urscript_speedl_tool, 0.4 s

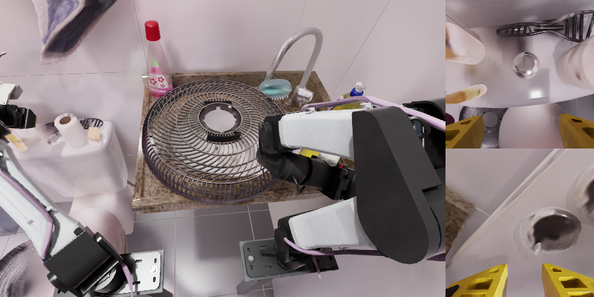R 305 419 225, 95 30 -3, 19 -67 -72, 26. L -592 556 475, -6 90 44, 100 4 5, 58. Camera 553, 5 81 59, 100 -6 0

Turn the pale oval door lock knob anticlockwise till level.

speedl(in_tool([0.000, 0.002, 0.001, 0.01, 0.00, -0.01]), a=5) # right
rq_move(185) # right
speedl(in_tool([0.000, 0.000, 0.000, 0.00, 0.00, 0.00]), a=5) # left
rq_move(96) # left
